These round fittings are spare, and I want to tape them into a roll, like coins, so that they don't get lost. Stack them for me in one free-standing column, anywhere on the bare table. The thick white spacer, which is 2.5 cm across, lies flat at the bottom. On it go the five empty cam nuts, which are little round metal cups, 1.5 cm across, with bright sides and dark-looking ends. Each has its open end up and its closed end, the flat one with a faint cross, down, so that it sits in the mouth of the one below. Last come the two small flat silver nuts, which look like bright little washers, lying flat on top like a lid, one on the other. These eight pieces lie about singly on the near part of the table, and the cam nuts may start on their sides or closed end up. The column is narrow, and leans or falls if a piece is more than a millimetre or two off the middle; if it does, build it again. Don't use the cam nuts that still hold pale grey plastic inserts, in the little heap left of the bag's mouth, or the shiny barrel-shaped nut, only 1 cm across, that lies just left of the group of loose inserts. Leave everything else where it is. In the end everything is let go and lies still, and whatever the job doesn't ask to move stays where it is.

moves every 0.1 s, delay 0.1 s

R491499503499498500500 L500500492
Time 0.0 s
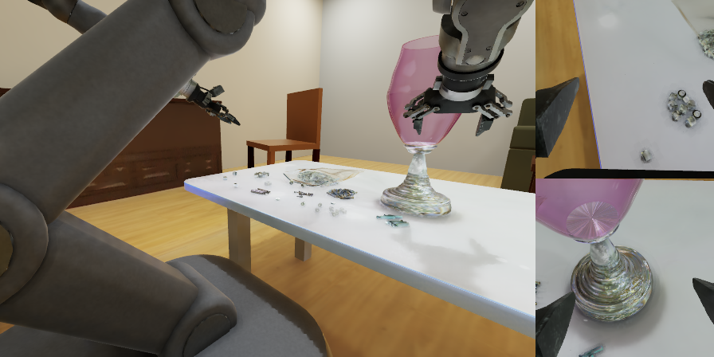C514 R586509375543559568584501446089e509413262 L471507501571556544550504414088e357421415

R483498505499496501500 L500499485
R472497509498494502500 L500500474498500501500
R466497510497492502500 L501499469
R467496510498493502500 L502499469498501500500
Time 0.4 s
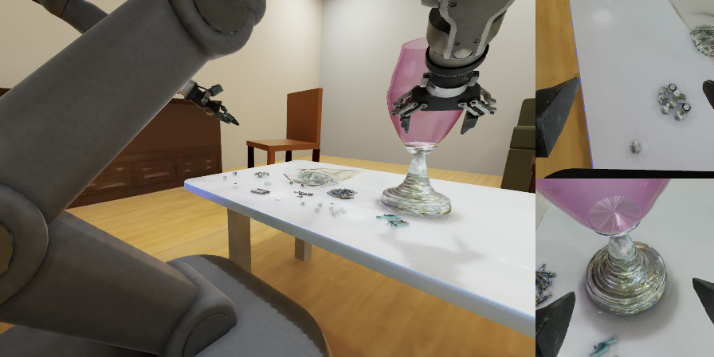C514 R578508378538561569587501451089e509411261 L470507494570557544551504414088e357419412

R467498510498493502500 L501505470
R465499512497492502500 L500511470498500501500
R466499512497492501500 L500514469
R468503515497492501500 L501516473
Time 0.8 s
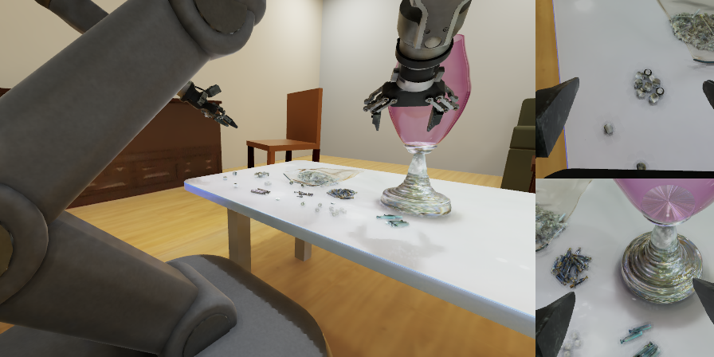C514 R565507382529565571592501461089e511408260 L470510482570558542550503414088e356416406

R467508517497492502500 L500521474498500500500
R471507518498492502500 L499524476
R474511520498493501500 L499523479
R475516522497492501500 L499523479498500501500
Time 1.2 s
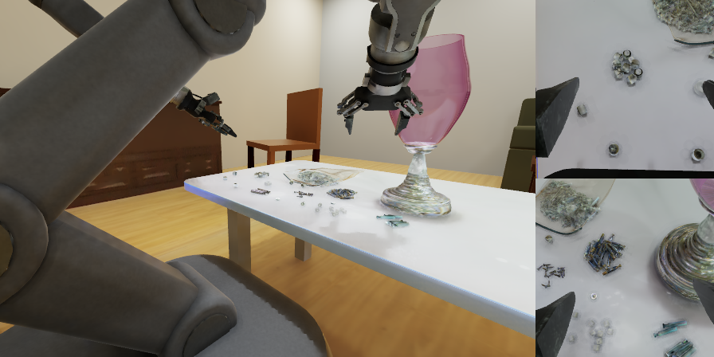C514 R553511389520568570596501472089e514411261 L470518472570559541550501413088e358417402

R477517522498493502500 L499523480
R481519522498493501500 L500517486
R482522522498493500500 L500513490
R484521522498494501500 L500510492
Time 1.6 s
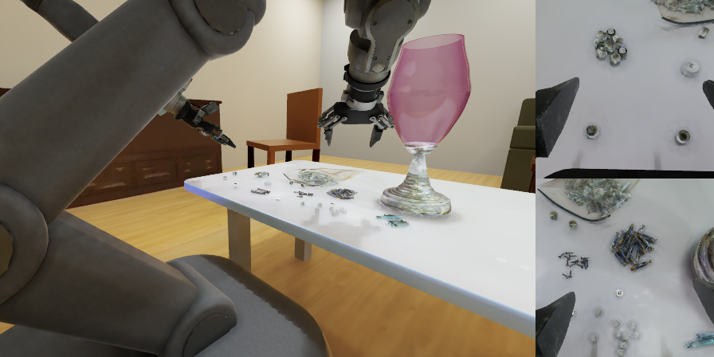C514 R544518397512571569598501482089e518420266 L470525465569560540550500413088e359419400

R485521520498495501500 L500506495
R488517518499495500500 L500503498
R489515515499496501500
R492512512498497500500
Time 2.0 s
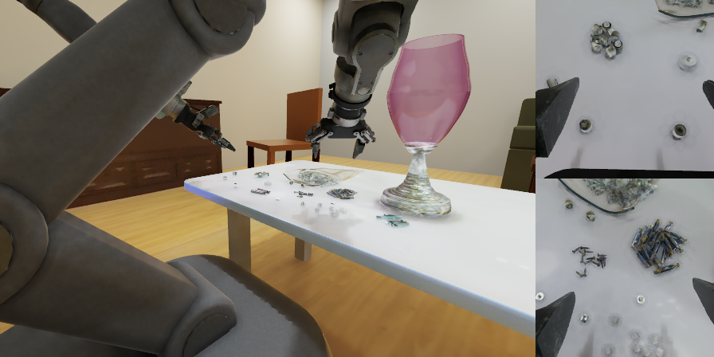C514 R538526404506573568599502490089e520429271 L470527464569560540550500413088e360420399

R494510510
R495506507500499500500
R496506504500498501500
R497505504
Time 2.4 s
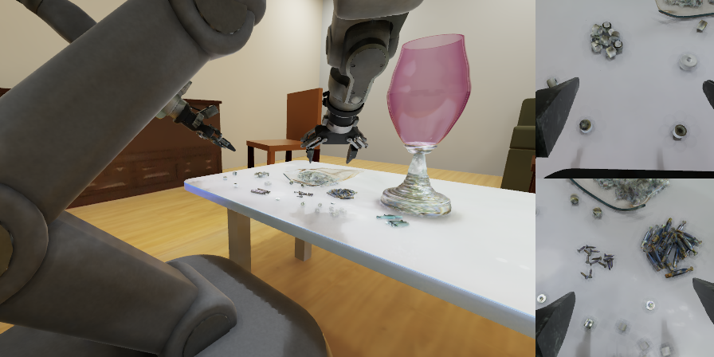C514 R536529407504574567600502492089e521434274 L470528464569560540550500413088e360420399

R498505505499499500500
R496505505
R495505506500499500500
R496506504499498500500
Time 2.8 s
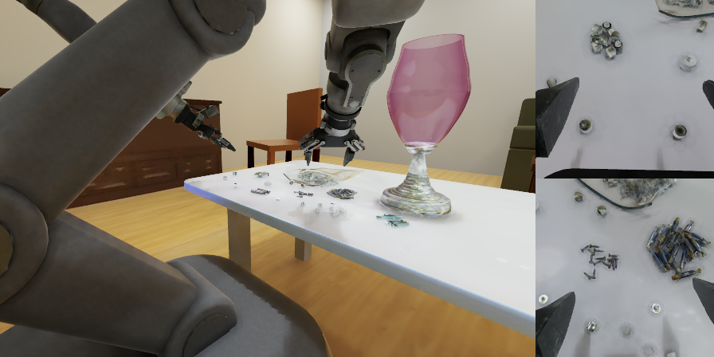C514 R535531409503575567600502494089e521436276 L470528464569560540550500413088e360420399

R498503502
hold
hold
hold
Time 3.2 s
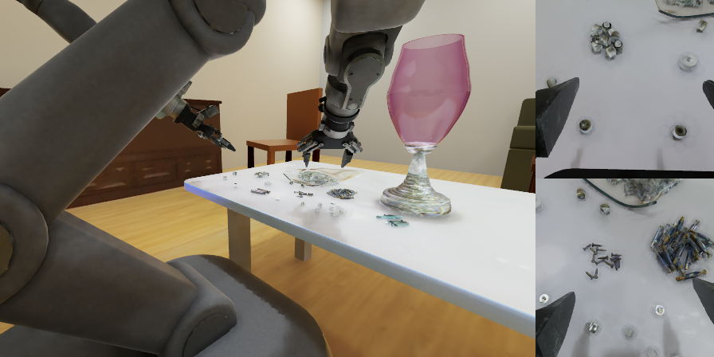C514 R534532410502575566600502495089e521437277 L470528464569560540550500413088e360420399

R495500507503499500494 L500503494499503501489
R490498513506497500494 L501506489498506503489
R483498521509495501483 L502515482498509504467
R479497527511494501485 L504522477498511504473
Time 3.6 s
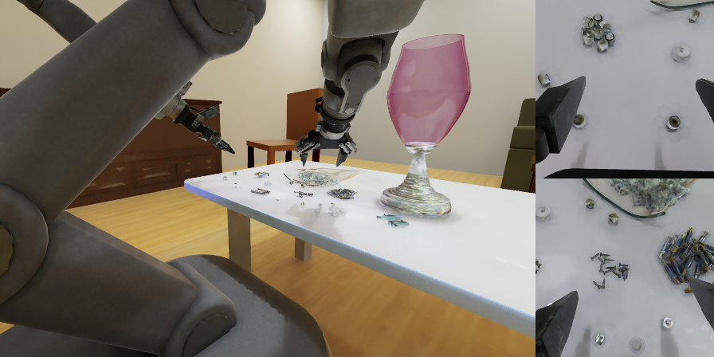C514 R531531414500571571600502499083e521438278 L470530461570563535545500411076e359421401

R483499522508496501490 L502521481498509504482
R483503521508496501483 L501524486498507504479
R481505526511495501485 L501530486499508504483
R481508523509495501489 L500529486499507503488
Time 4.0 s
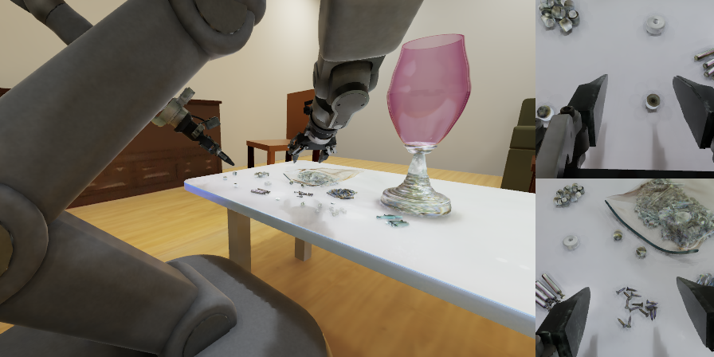C514 R524530424493560580600502507064e520443282 L472539453570567525533501406045e360424406

R483514522508495501484 L500522490499504502489
R483517524510495502487 L500517493499503502492
R485519521508496502491 L500513494499503501495
R487519517506497501487 L500507497
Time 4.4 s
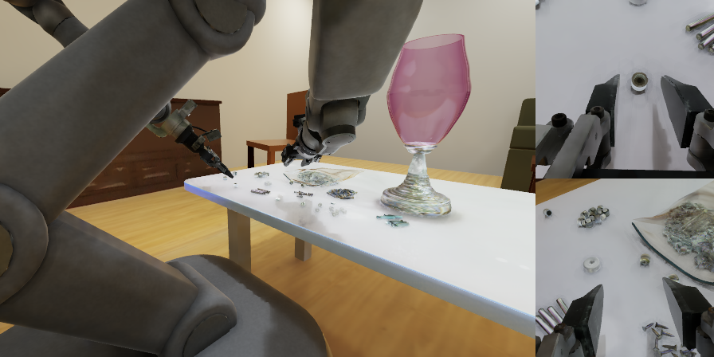C514 R517535433486548587599502514047e519450290 L472548450569569520527501404031e363429408

R489516516506497501488 L499503499
R490515513505497501492
R493512510503498501500
R494509508503498501500
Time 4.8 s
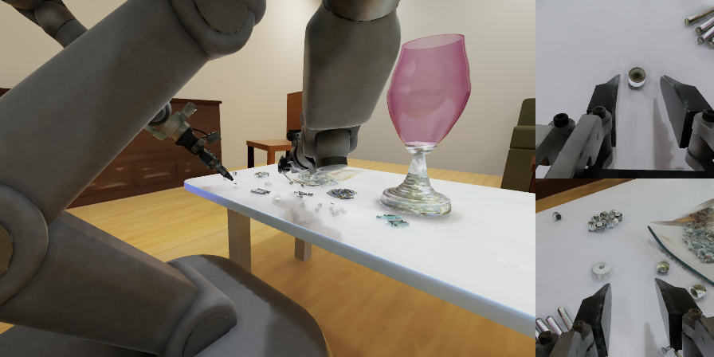C514 R512541439482541590598502519035e517456298 L472549449569569519526500404031e363430409

R496505506
R498506505501500500494
R497504505502499501494
R496504505
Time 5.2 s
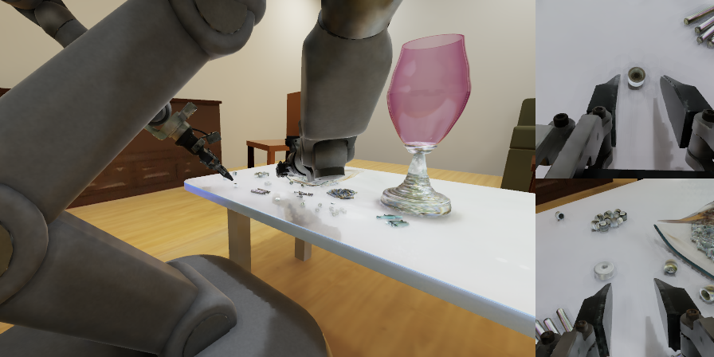C514 R511543441480538590598502521033e517458302 L472549449569570519526500403031e363430409

R497505505502499500500
R496504506
R497504504
R498501502
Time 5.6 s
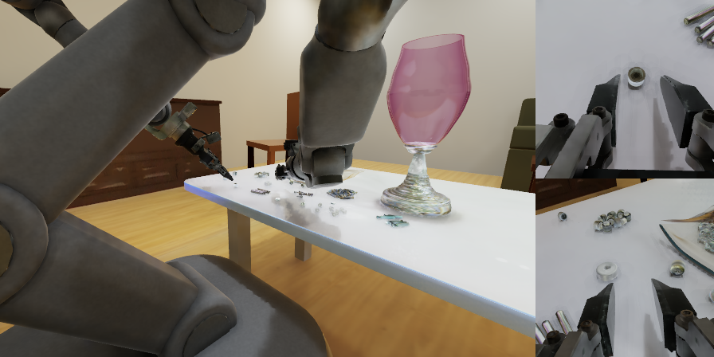C514 R509545443479536591598502522030e517460305 L472549449569570519526500403031e363430409

hold
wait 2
L503505501
L505508502
L506509502
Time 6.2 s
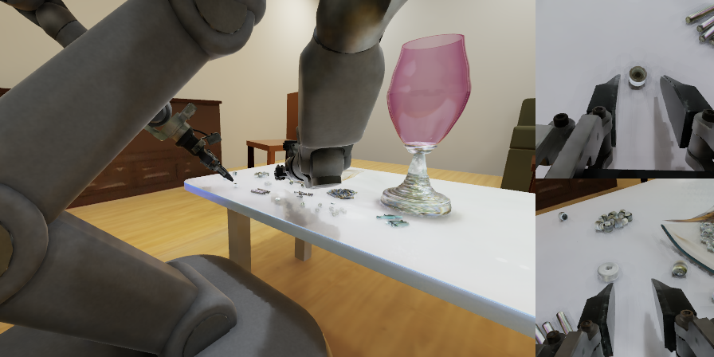C514 R509545443479536591597502522030e517460305 L472550449569570519526500403031e364430409

L504508501
L504507500
L504506500
L505506500
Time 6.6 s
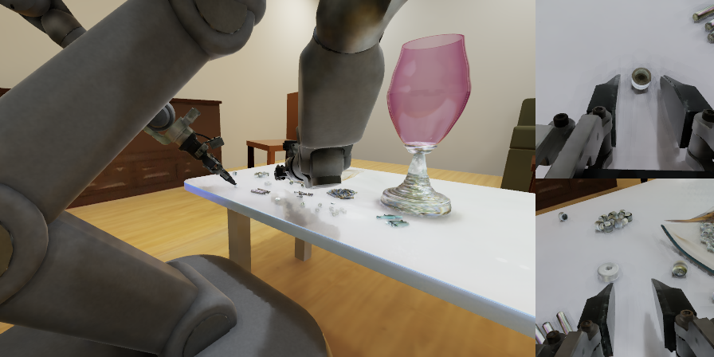C514 R509545443479536591597502522030e517460305 L474553450569570519526500403031e366433410

L505506500
L503504500
L501502499500500500495
L500500499500500500495
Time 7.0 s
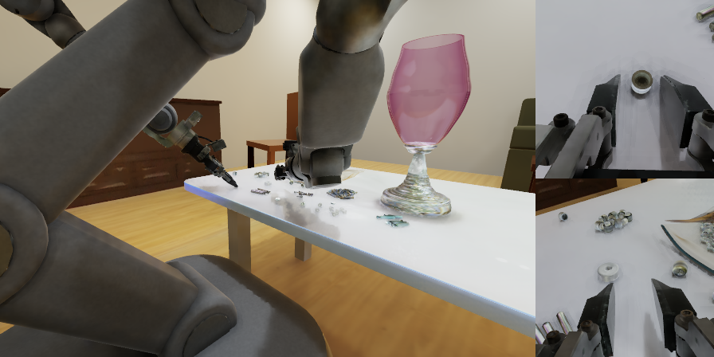C514 R509545443479536591597502522030e517460305 L475555450569570519526500403030e367435410

L501500499500500500494
L501500500500500500494
L501500500500500500494
L501500500500500500494
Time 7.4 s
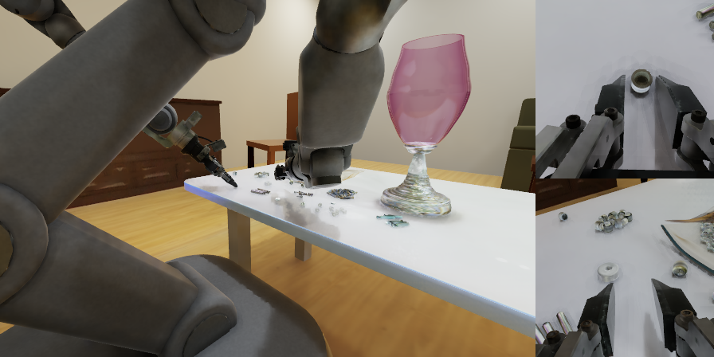C514 R509545443479536591597502522030e517460305 L475555450569570519526500403022e367435410

L501500499500500500494
L500500500500500500494
L500500500500500500494
L500500500500500500494
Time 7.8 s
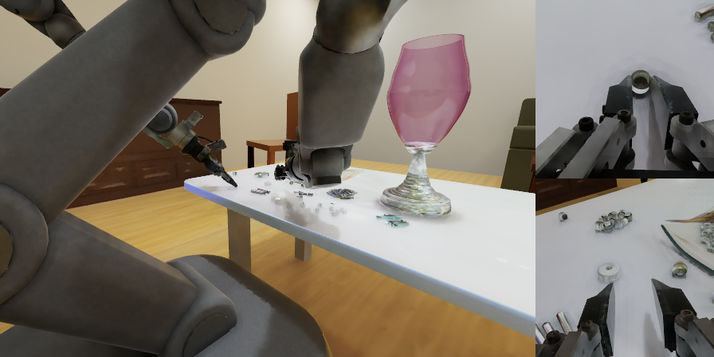C514 R509545443479536591597502522030e517460305 L475555450569570519526500403015e367435410

L500500500500500500495
L500500500500500500495
L500500500500500500495
L500500500500500500507
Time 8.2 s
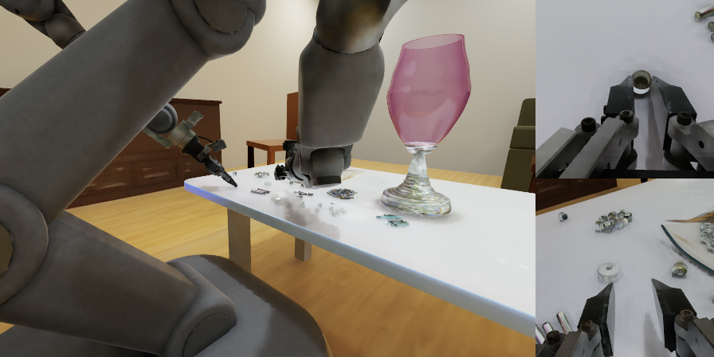C514 R509545443479536591597502522030e517460305 L475555450569570519526500403014e367435410

hold
hold
hold
L501492501
L502485501
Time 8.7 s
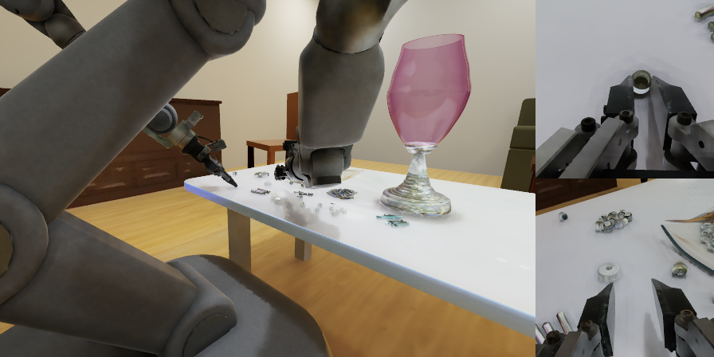C514 R509545443479536591597502522030e517460305 L475555450569570519526500403014e367435410

L515485505
L527489508
L528491508
L524495506
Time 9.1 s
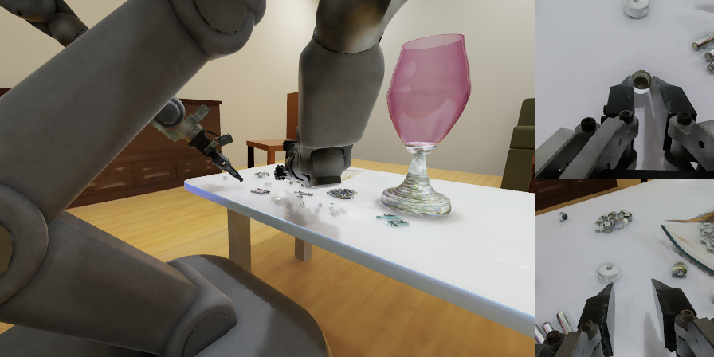C514 R509545443479536591597502522030e517460305 L481550452569570519526500403014e368436410

L520500505
L520500505
L515501504
L512501502
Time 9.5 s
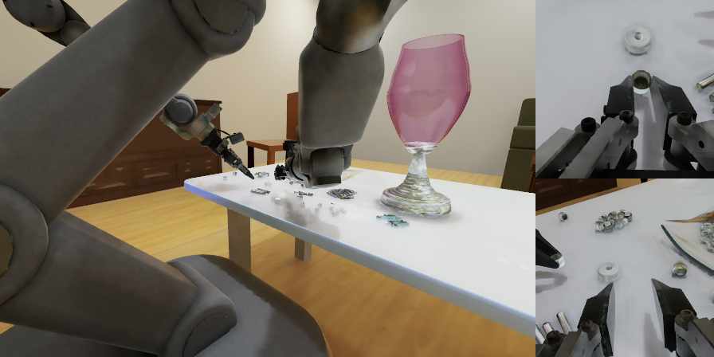C514 R509545443479536591597502522030e517460305 L490550454569570519526501403014e371441411

L507501501
L506501501
L506502501
L507501501
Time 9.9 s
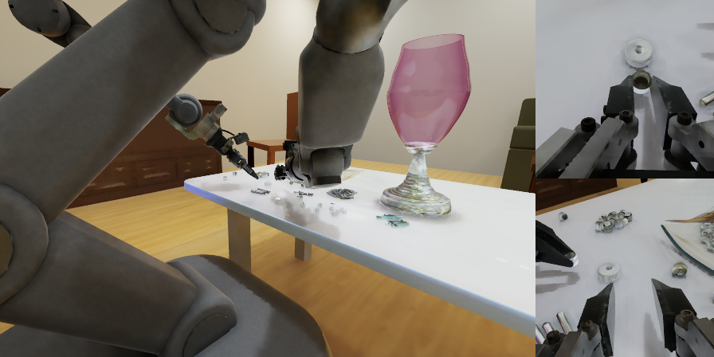C514 R509545443479536591597502522030e517460305 L493550455569570519526501403014e374443412

L507501501
L507502501
L504501500
hold
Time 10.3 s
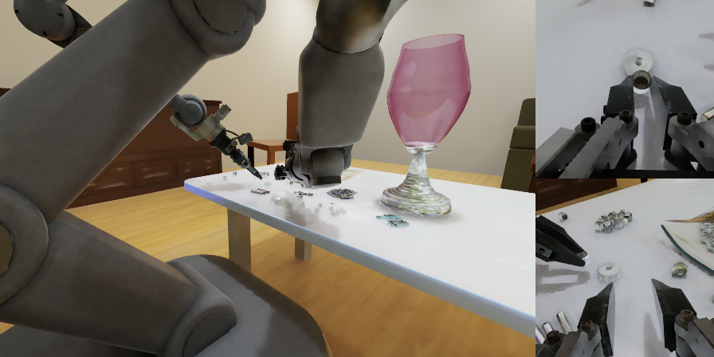C514 R509545443479536591597502522030e517460305 L496550456569569519526501403014e375445412

hold
hold
L506501501
L510502502
L510500502
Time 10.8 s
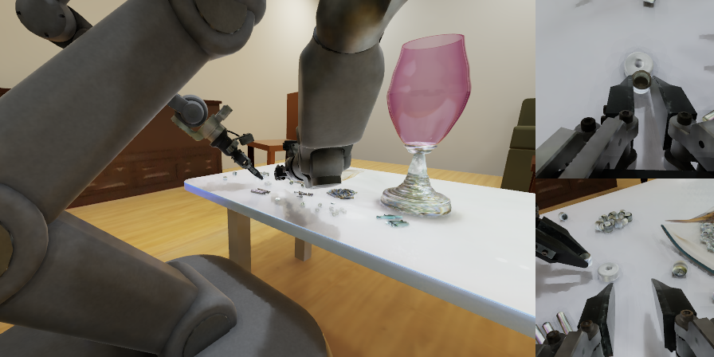C514 R509545443479536591597502522030e517460305 L497550456569570519526500403014e376446412

L507501502
L507501502
L508501502
L507501501
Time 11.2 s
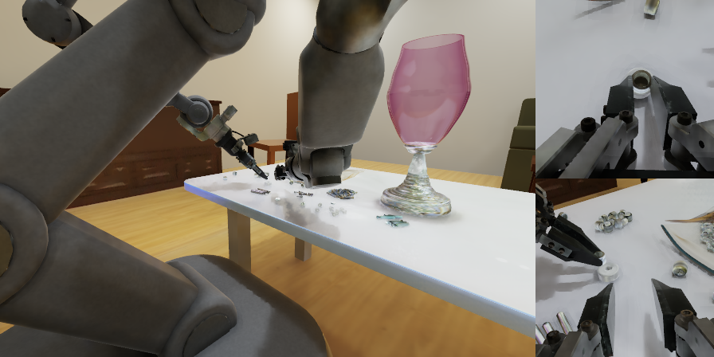C514 R509545443479536591597502522030e517460305 L500551457569570519526500403014e378448413

L504501501
L501502500
L500503500
L500503499
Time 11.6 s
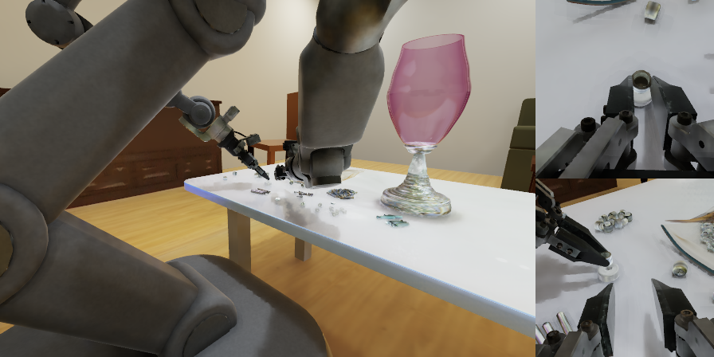C514 R509545443479536591597502522030e517460305 L501551457569570519526500403015e379449413

L501503500
L501503500
hold
hold
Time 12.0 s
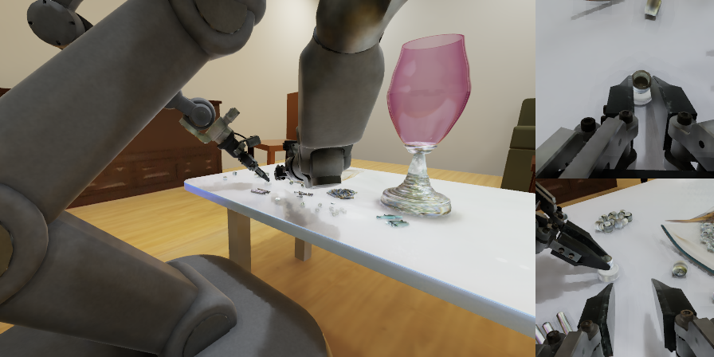C514 R509545443479536591597502522030e517460305 L501552457569570519526500403015e380449413

hold
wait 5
L500500500500500500516
L500500500500500500516
L500500500500500500512
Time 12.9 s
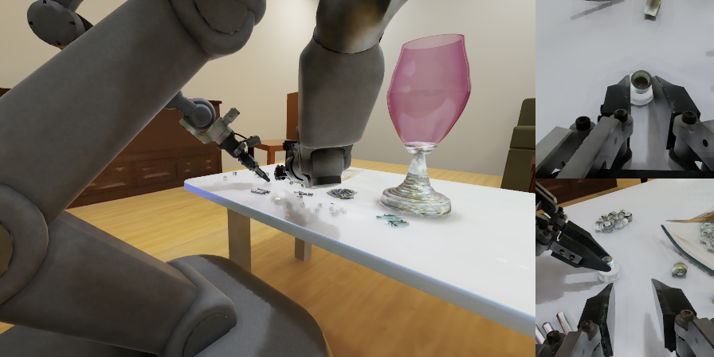C514 R509545443479536591597502522030e517460305 L502552457569570519526500403022e380449413

hold
hold
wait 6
R502495497 L496491499
R504489493501500500500 L493483498
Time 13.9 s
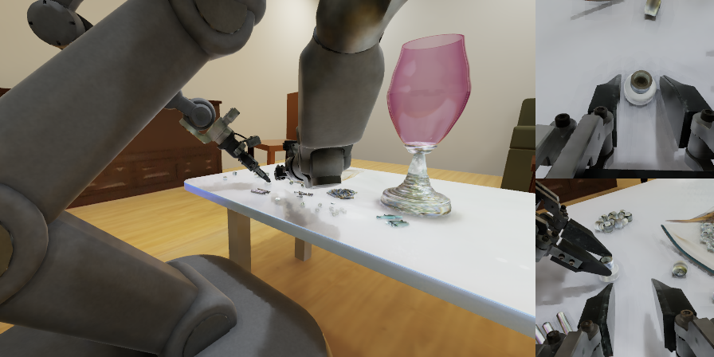C514 R509545443479536591597502522030e517460305 L501552457569570519526500403030e380449413

R507490488 L496484500499494505500
R508493485 L502489502497489510500
R505496490 L511489500496487509500
R502499496 L513492503496487510500
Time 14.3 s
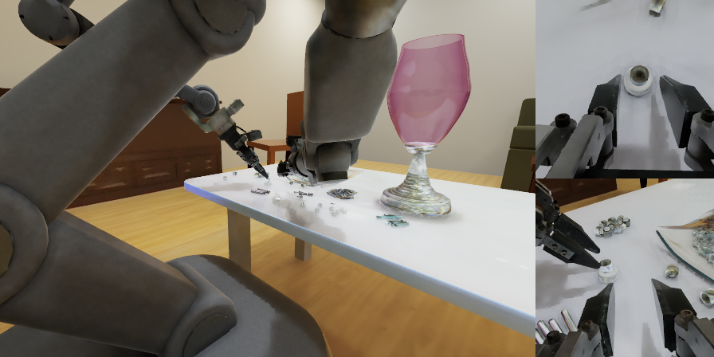C514 R511542439479535591598502522030e518458301 L499548457559577523536501407030e381449409

L513494503495487510500
L514493504495487509500e510515555
L512495504495486509500e502510606
L506499503494488514500e514508620
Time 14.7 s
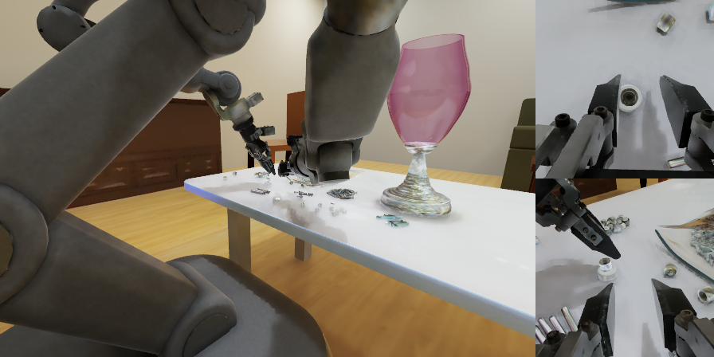C514 R511541439479535591597502522030e518457300 L504546458544586527554499416030e390455411

L506501499492487515500e532510593
L504501501491486516500e541511566
L506500504491486514500e544512542
L512498507492487511500
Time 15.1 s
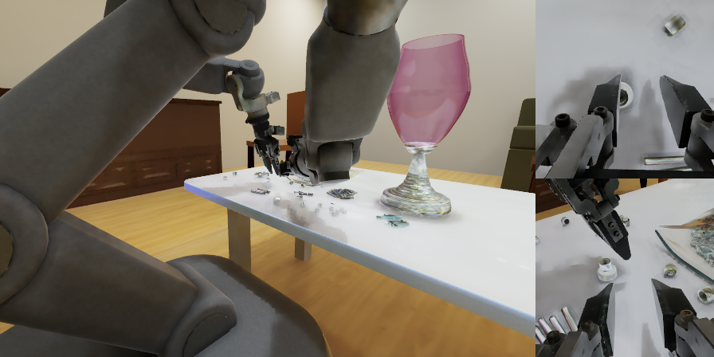C514 R511541439479535591597502522030e518457300 L506547457523595523569500428030e399460439

L512499506492487509500
L510500505491487507500e534509507
L508500507491487507500e532505511
L509500508491486507500
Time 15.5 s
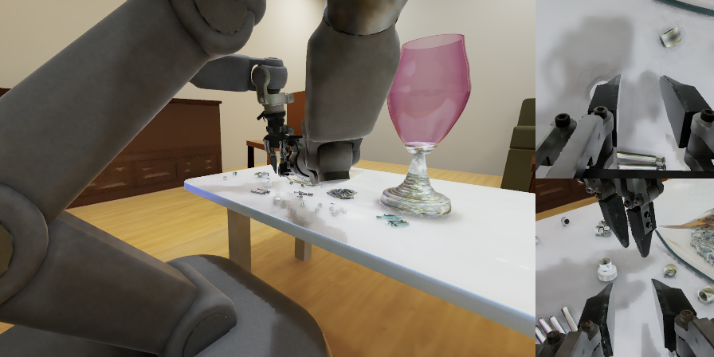C514 R511541439479535591597502522030e518457300 L510547457507599512582502442030e415464444

L510501505490486507500
L508502505490486506500e527499518
L508502506489486505500e520488542
L506502509490487506500
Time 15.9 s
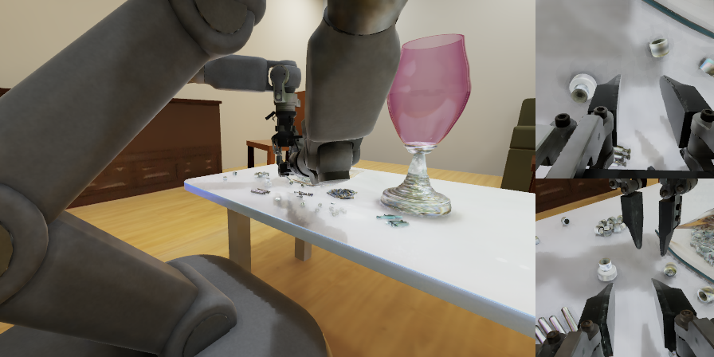C514 R511541439479535591597502522030e518457300 L514547456497600495592501460030e427465448

L506502510491488506500
L506502505490489504500e515490524
L502502506494492503500
L502502506494492502500
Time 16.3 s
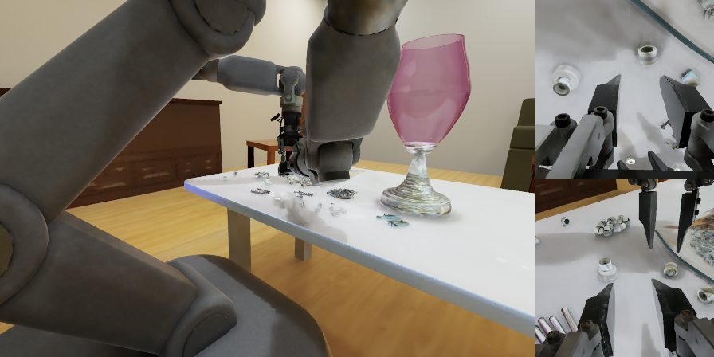C514 R511541439479535591597502522030e518457300 L517547458493598480597502476030e434460460

L505501500491490502500e507492516
L504501504493491502500e506489521
L501502508496494502500
L501502502495495501500
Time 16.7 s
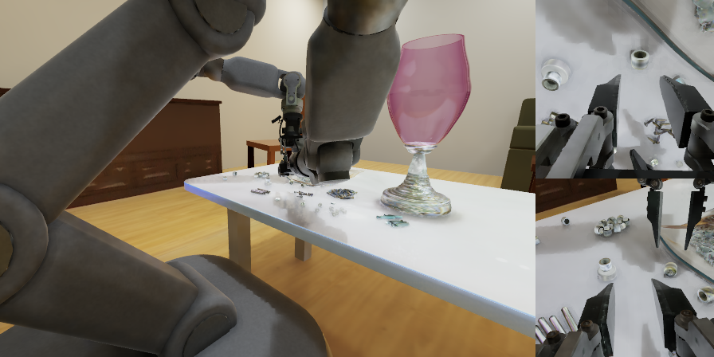C514 R511541439479535591597502522030e518457300 L519548458493595470599503487030e436457466

L501501501497497501500e501494509
Le500494509
L499500502
hold
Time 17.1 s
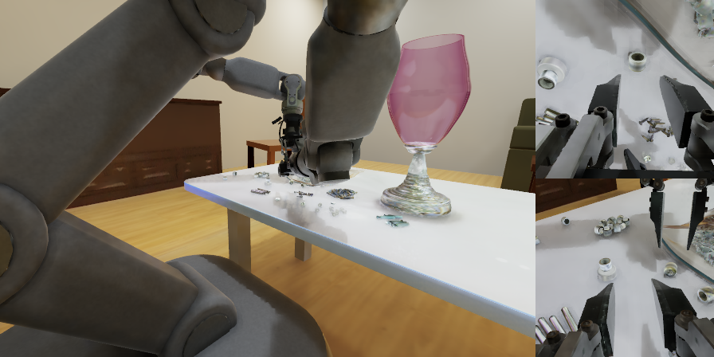C514 R511541439479535591597502522030e518457300 L520548459493594466599504491030e438456468

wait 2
L499506499500501500500
L499511498500502500500
L499508498e502492512
L500507498e502489516
